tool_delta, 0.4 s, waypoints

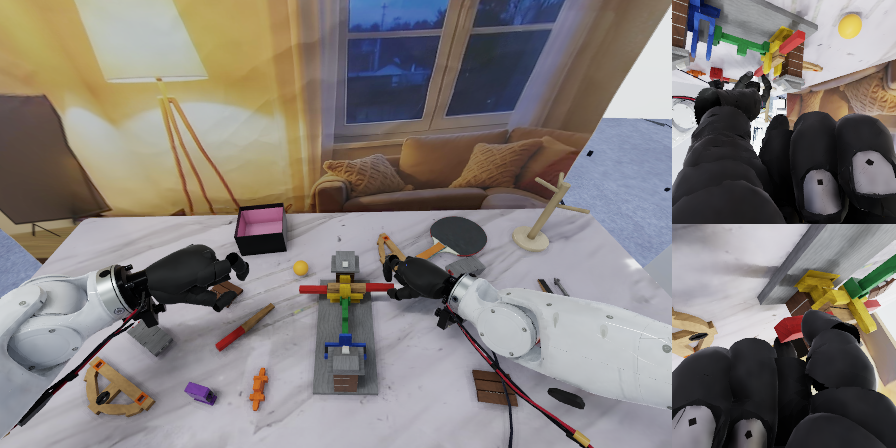R 108 539 364, -71 71 1, -2 -1 -100, 20, tips -53 -115 189, -42 -143 198, -50 -116 104, -25 -109 113, -14 -106 107. L -177 421 286, 76 65 -4, 36 -38 85, 19, tips -18 124 206, -6 139 204, -23 116 122, -2 109 119, 11 106 112. Camera 619, -1 69 72, 100 2 0

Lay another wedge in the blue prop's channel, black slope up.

R500499464500500500503t500500500i500501500l500500500 L500500500500500500503t501501500i500500500l500500500
